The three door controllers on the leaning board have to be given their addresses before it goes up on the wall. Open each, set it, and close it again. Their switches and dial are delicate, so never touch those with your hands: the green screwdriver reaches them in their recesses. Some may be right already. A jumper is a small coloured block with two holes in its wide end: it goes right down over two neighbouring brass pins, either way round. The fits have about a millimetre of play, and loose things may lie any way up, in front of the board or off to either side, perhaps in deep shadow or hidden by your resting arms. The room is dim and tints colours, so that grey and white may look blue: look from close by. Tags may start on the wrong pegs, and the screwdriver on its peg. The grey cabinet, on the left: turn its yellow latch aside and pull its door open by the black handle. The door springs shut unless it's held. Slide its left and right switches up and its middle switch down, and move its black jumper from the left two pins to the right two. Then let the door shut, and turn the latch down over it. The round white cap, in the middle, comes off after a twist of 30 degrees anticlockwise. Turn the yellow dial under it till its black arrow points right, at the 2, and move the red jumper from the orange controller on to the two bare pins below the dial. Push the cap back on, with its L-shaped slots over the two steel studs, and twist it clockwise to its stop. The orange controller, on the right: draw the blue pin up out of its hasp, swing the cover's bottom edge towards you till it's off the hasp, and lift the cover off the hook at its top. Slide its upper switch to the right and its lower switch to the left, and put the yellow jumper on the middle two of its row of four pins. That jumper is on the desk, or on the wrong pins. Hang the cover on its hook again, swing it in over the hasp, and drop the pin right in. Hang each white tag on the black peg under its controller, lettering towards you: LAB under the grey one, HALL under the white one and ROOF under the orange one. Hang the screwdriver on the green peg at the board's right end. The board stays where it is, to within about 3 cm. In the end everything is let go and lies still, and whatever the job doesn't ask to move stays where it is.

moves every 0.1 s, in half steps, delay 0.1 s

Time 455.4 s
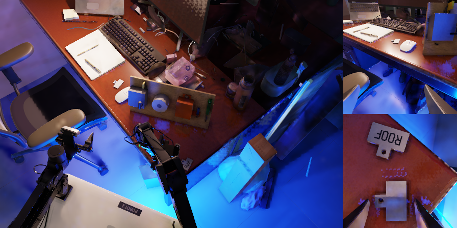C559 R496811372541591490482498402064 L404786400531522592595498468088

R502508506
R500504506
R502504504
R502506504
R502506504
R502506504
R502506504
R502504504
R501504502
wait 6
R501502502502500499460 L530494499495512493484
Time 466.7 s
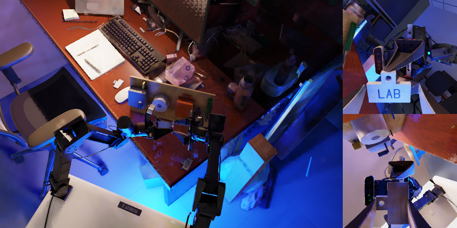C559 R502768395414531541495574433044 L502767394599486501491432427073

L501508502
L501508502
L501506502
L501506502
L501506502
L501506502
L501506502
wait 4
L500500500500500500460
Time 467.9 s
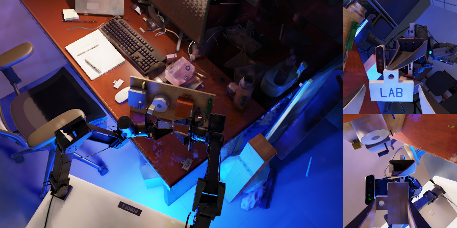C559 R502768395414531541495574433044 L503767394599486501492432427073

L500500500500500500460
L500500500500500500460
L500500500500500500460
L500500500501500497460
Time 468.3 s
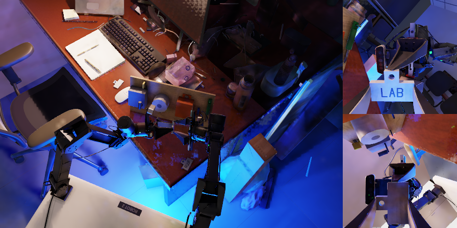C559 R502767395414531541495574433044 L503767394599486502492432427055

L500500500501500497460
hold
hold
hold
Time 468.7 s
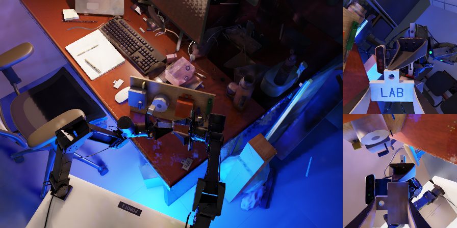C559 R502768395414532541495574433044 L503768394599486502491433427055

hold
R499500498498500501522
R499498498498500501522
R500498500498500501519
hold
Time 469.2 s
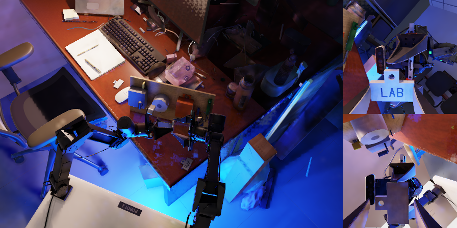C559 R502767395414531541495573432065 L503767394599485501491433426055

hold
hold
hold
hold
hold
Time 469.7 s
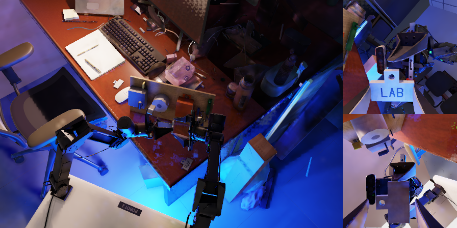C559 R502767395414531541495573432065 L503767394599485502491433426055

R525494488
R550484475
R565478465
R539486473
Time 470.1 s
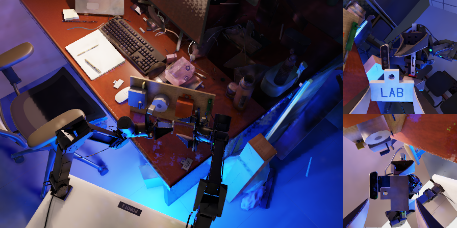C559 R510764392415532542494574432065 L503767394599485502491433426055

R522498476505490496500 L482508503504488509490
R521504476509484490500 L464516506508474519490
R516514476514476486509 L454520510513466521490
R506524478516470481509 L456522514515466522490
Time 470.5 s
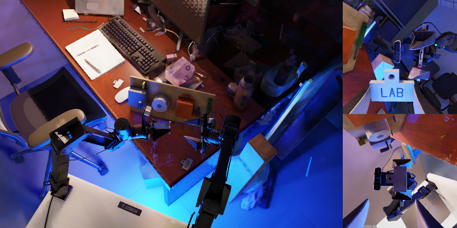C559 R515763389414534537503577436069 L497770395599493514506435424055

R496530480517466478505 L456528520515466522490
R497530477518466475500 L455526523515466522490
R497530477519466477500 L455528527514466524490
R498532479516466476500 L456528529514468524490
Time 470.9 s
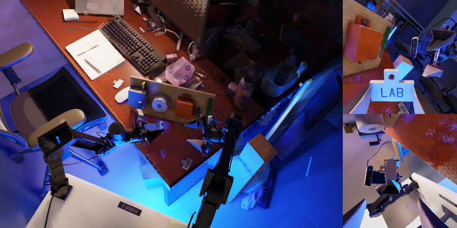C559 R515768386412542524525582449073 L488775399594505535531443424055

R499532481516466476500 L456530531514468524490
R498530479516466476500 L457532528514466523490
R500530478516466476500 L456530531514466523490
R500530478516464476500 L455530533514466523490
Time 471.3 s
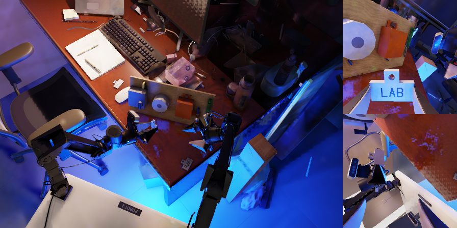C559 R515772384415552513546582466073 L480781404583514554554455429055

R501530480516464476500 L456530535514466524490
R502530480514466477500 L455530533514468524490
R502530480515466479500 L456530535514468524490
R502530480514466477500 L457534537512466525490
